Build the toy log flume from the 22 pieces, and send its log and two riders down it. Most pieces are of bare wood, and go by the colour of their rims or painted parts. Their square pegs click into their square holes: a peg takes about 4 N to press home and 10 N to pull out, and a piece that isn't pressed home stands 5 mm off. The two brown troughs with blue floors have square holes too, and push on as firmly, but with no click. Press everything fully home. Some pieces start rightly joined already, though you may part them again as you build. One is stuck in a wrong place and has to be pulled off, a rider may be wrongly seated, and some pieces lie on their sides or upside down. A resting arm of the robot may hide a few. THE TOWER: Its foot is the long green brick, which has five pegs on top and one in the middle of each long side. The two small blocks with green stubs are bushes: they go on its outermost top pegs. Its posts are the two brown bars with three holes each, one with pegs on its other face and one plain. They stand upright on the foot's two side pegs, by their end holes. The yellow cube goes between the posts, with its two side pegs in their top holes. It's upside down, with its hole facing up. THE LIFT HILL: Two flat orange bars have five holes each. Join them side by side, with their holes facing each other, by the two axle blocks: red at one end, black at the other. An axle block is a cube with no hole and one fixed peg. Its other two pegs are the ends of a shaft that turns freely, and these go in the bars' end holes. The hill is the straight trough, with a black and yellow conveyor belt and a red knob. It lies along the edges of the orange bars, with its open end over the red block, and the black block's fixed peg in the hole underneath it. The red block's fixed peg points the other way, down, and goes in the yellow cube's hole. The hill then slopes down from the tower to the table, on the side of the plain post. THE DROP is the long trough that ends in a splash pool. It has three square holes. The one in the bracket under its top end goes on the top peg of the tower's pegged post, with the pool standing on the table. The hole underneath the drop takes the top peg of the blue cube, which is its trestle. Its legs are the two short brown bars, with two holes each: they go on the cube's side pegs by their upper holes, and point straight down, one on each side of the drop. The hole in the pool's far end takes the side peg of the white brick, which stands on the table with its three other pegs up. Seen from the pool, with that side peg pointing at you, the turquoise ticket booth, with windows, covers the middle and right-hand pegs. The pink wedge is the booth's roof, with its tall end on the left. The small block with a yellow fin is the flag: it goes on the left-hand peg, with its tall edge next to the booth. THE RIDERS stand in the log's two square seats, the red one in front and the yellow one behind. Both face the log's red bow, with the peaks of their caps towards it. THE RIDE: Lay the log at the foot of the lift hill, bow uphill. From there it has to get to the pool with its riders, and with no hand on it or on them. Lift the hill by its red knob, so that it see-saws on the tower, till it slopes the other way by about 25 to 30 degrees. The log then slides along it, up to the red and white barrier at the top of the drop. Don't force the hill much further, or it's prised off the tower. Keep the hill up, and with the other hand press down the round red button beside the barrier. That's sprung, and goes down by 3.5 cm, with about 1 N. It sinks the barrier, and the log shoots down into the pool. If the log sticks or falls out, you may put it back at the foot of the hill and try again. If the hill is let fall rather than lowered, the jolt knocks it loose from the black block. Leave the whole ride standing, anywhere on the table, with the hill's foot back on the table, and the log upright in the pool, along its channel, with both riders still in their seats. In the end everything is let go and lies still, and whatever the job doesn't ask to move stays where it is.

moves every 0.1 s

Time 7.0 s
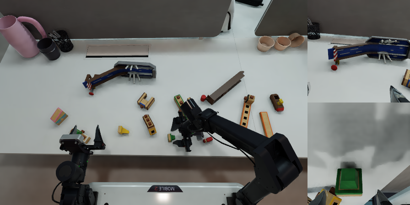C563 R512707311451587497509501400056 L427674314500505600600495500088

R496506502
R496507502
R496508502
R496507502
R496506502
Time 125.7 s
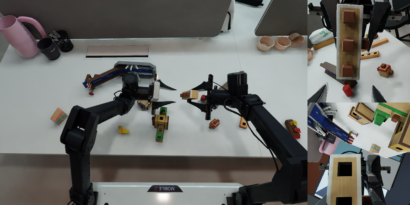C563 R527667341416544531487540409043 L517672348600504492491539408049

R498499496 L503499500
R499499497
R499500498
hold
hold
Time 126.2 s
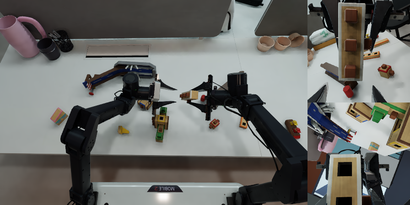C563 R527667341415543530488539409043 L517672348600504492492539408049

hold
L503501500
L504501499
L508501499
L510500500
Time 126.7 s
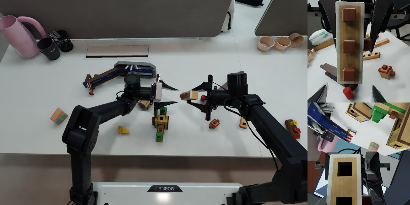C563 R527667341415543530488539409043 L519672348600503492492540409049

L512500500501500499500
L512500499
L511500499
L510499499
L507499500
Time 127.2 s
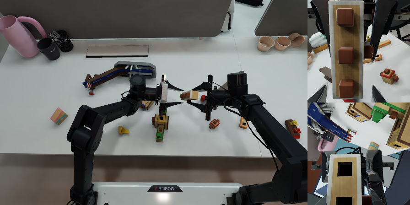C563 R527667341415543530488539409043 L524672347600503492492541409049

L506499500
L507500500
L508500500
L505501500
L504500500
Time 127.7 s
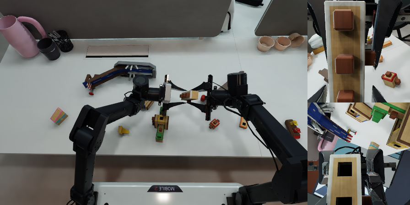C563 R527667341415543530488539409043 L528672347600503492492542410049

L504500500
L504500500
hold
L500501500499500500460
L500500500499500500460
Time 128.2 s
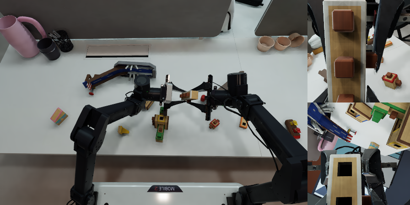C563 R527667341415543530488539409043 L529672347600502492492542410034

L500500500499500500464
L500500500499500500470
L500500500499500500470
L500500500499500500470
hold
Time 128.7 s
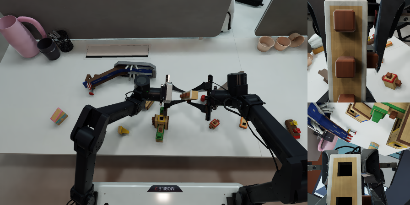C563 R527667340415543530488539409043 L529672347600502492492541409031

hold
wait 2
R500500500500500500519
R500500500500500500519
R500500500500500500517
hold
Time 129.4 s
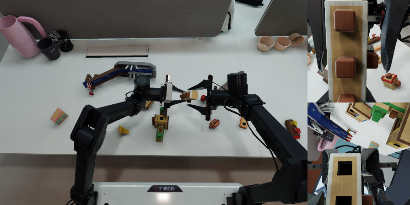C563 R526667340415543530488539409060 L529672347600502492492540409031

R505498499 L497500503499498501490
R509497498 L495500505497496502490
R519492494500499499500 L489501510492492504490
R526488491501498498500 L483499514489488505490
R519490489507494496494 L478499517487486507490
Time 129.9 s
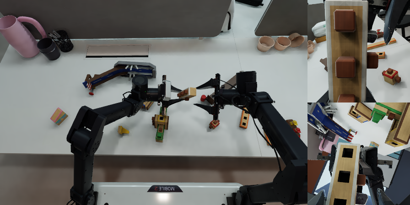C563 R534664340415544530489541409059 L525674350600508502500530405031

R508495489513490493494 L476501517486485507490
R497500491516488492500 L475504515486485508490
R492502494517487491500 L474506513486485508490
R489505496517487491500 L472507511486484508490
R488507498517488491500 L471508509486484507490
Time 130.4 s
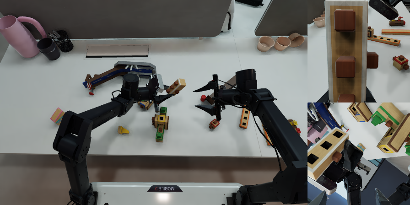C563 R532664337415546525511562422055 L513677356595523523521510403031

R487509499517488491500 L470509508486485507490
R486509500517488491500 L469509506486485507490
R486508501518488491500 L468510503486485508490
R485508500518487491500 L467511501487485508490
R485508500518487491500 L466512499487484508490
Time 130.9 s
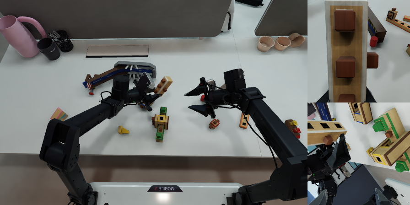C563 R525668336416550520533576445055 L497682358583541538544494411031

R485508500518487492500 L465513497487484508490
R486508500518487492500 L465512495487485507490
R486507500518487492500 L464512493487485507490
R485507499518487492500 L464513490487485508490
R485508499518487493500 L465513489488485508490
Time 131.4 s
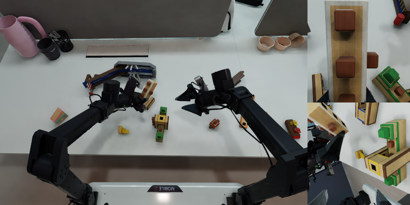C563 R518671335417554515550583475055 L481688354566559547566484427031

R485508499518486493500 L465513487488486508490
R485508499518486493500 L465513485488486508490
R485507498518486493500 L466513483489487507490
R485507497518486493500 L466513482489487507490
R485507498518486493500 L467512481489487508490
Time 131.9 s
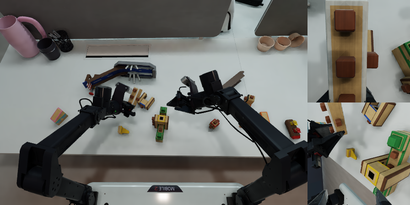C563 R510675333419558511559580509055 L465694347547574547582482446031

R485507498518486494500 L467511479490487508490
R485507497518486494500 L468511477490488508490
R485507497518486494500 L468511477490488508490
R485506497518486494500 L470510476490488508490
R485506497518485494500 L470510474490488508490
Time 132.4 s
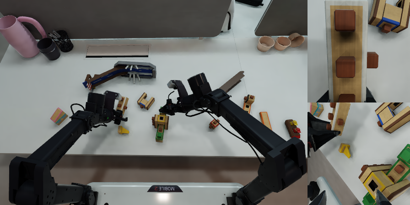C563 R504677331421561508559571539055 L452698338530585544592486464031

R485506496517485495500 L470510473490489508490
R485507495517485495500 L470509472490489508490
R485507495517485495500 L473509473491490507490
R485506495518485495500 L475508474491490507490
R485506495517486495500 L480507478493492506490
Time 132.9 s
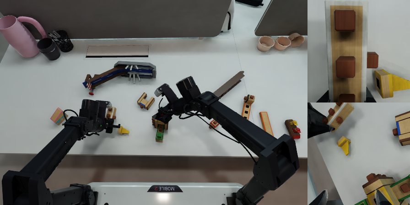C563 R496681328424565505548552571055 L439701326512593535598494483031

R486506495517486495500 L485506482494494505490
R487505496515487496500 L488505486495496504490
R489504497513489496500 L489505488496496503490
R490504497512490497500 L490505488497496503490
R491504496512490497500 L490505488496497503490
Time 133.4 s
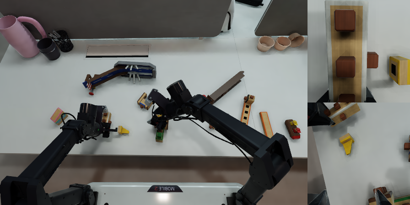C563 R490682326426568503535534587055 L435703320506595530599497489031

R490505496512490497500 L490506488496497503490
R490505496512490497500 L490506488496497503490
R490504496511490497500 L492508488497497503490
R490503496511490497500 L492509489497497503490
R491503496511490497500 L494510493498498502490
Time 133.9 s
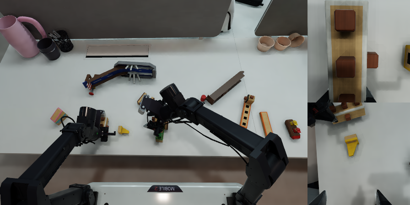C563 R485684323428569502520518596055 L432706316501597526600501494031

R492504496510491497500 L496509497
R494503498508493498500 L497508498
R495502498507494498500 L498508498
R495502498507495498500 L498508498
R494502497507495498500 L498509498
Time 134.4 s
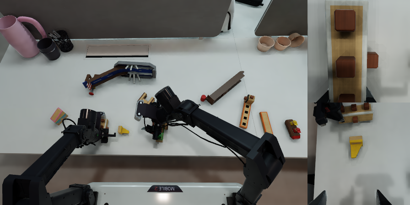C563 R482685321429571501509507599055 L431709315501596526600501494031

R495502498506496498500 L498507499
R497502499505497498500 L498505499
R499501501503498499500 L499503499
L499502498
L499502498
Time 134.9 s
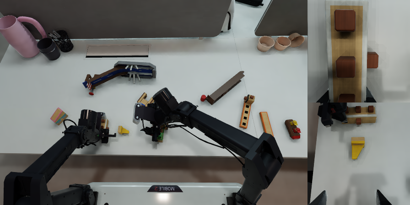C563 R481686321430572502505502600055 L431711316501596527600501494031

L499502498
L499502497
L499501498
L499501498
L499501498
L499501498
L499501498
L499501498
L499501498
L499501498
L499501498
L499501498
L499501498
L499501498
L499501498
L499501498
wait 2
R497503501 L500501499499500500519
R494505502 L500500500500500500519
R486511503 L501500501500500500517
R478515504 L504496508503501498500
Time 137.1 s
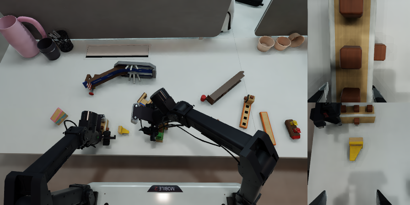C563 R478689322431572502504502600055 L430712313498597523600503495049

R477516504 L504487508504501498500
R480514504 L505479507504501497500
R485509504 L504468505504500497500
R488507502 L504463502504500497500
R490506501 L503458503505500497500
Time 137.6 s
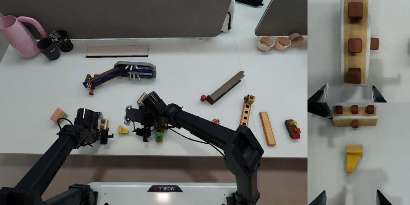C563 R471696323431573502504502600055 L429702312498597525600503495049

R490505501 L501457505506500497500
R492503501 L501467507505500497500
R493502501 L501467509506499497500
R493503501 L500463511507498497500
R493504500 L499458514509498497500
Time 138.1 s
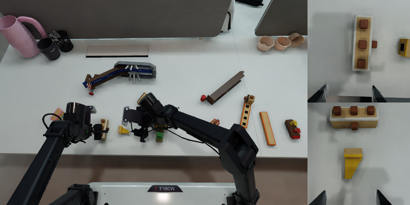C563 R468698324431572502504502600055 L427687313497595530600503499049

R492504500 L499463511508499498500
R492504500 L500468509507499498500
R492503501 L500473508507499498500
R492504501 L501482508506500498500
R491506501 L503489507504501498500
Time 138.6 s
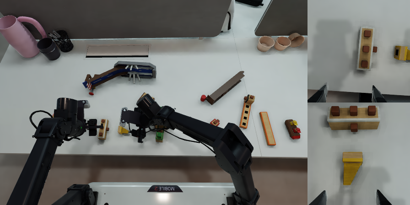C563 R466701324431572502504502600055 L425678314497594534600503502049

R490506500 L504492508504501498500
R491505500 L504492508504501497500
R492503500 L504493508505501497500
R493503501 L505492508505501497500
R493503500 L505494507504501498500
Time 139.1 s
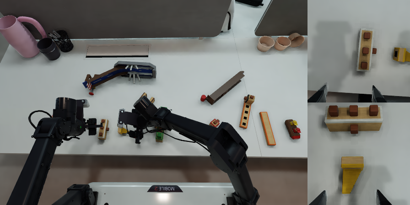C563 R463704324431573502504502600055 L426677315497593535600502502049

R494503500 L503496505
R494502500 L502498503
R495501501 L501499502
R496499500
R497499500
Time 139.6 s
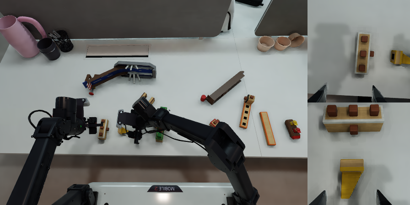C563 R462705324431572502505502600055 L426676316498593537600501501049

R497498500
R498498500
R498498499
R498499499
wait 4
R499502500
R497504500
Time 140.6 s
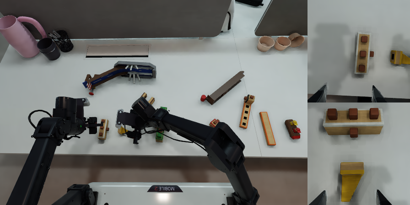C563 R461705324431572502505502600055 L426676316498593537600501501049

R494507500
R493509500
R491508501
R491508501
R491508501
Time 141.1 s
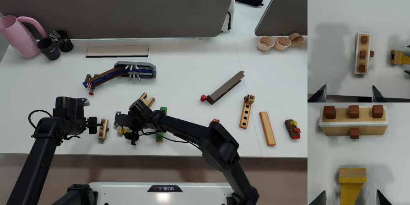C563 R458709324431572502505502600055 L426676316498593537600501501049

R491507501
R494504502
R495504501
R494504501
R493505501
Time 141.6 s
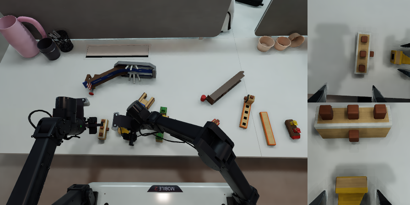C563 R455712324431572502505502600055 L426676316498593537600501501049

R495503501
R496502501
R496503501
R497502501
R498501500
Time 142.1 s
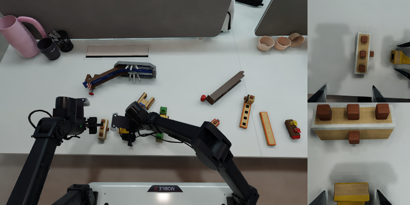C563 R454714324431572502505502600055 L426676316498593537600501501049

R498499501500500500460
R499500501500500500460
R500500500500500500460
R500501500500500500470
R500501500500500500470
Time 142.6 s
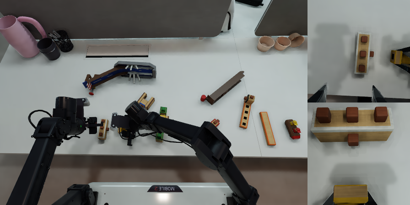C563 R453713324430572502505501600031 L426676316498593537600501501049

R500501500500500500470
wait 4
R500495500 L499501498499498498500
R500489500 L498502497499495496500
R499479500497503500490 L496505493498490493500
R498468500495506501490 L496508489497486490500
R496469499490510502490 L496509487496484488500
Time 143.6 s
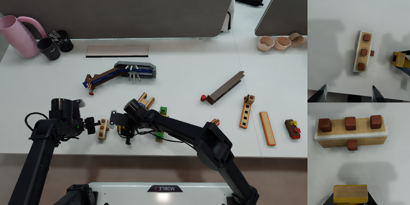C563 R453708324431572502510506599031 L425678314502593536599492514049

R495476499487514502490 L497509487495483486500
R495487498484516502490 L497508487495482486500
R495489498484516502490 L498508486495482486500
R494490499484516502490 L499507486495482486500
R494492499484516502490 L500507487495482486500
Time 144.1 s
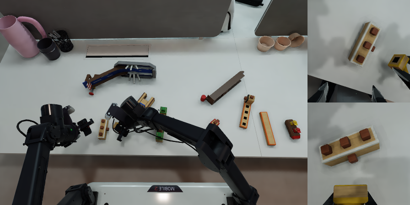C563 R450702324429571503532528590031 L423681309512594532588475541049

R494496499483516501490 L500507487496482486500
R495497499483517501490 L501507488496482486500
R495496499483517501490 L502506488496482486500
R494495499484517502490 L502506489495482486500
R494495499484516502490 L502506489495482486500
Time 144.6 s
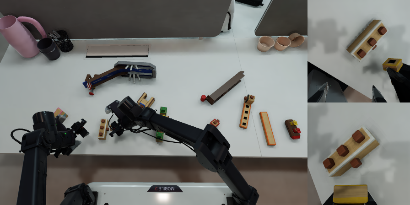C563 R448702323429570504552549569031 L423683304521592533566462565049

R494495500484516502490 L502506489496482485500
R494494500483516502490 L503506490496482485500
R494495499483516502490 L504505491496483485500
R494495498483516502490 L504505491496483485500
R494495498483516502490 L504505491496482485500
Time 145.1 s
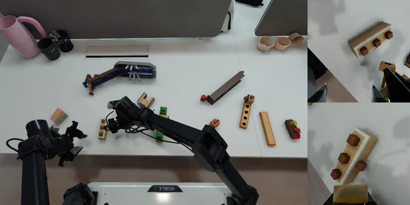C563 R445701322428570505565565540031 L423686301530588536536455582049

R494494498483516502490 L504505492496482485500
R494495498483516501490 L504505493496483484500
R494495498483516501490 L505505493496483484500
R495496498484516501490 L505505493497483484500
R495495499484516502490 L505505494497482484500
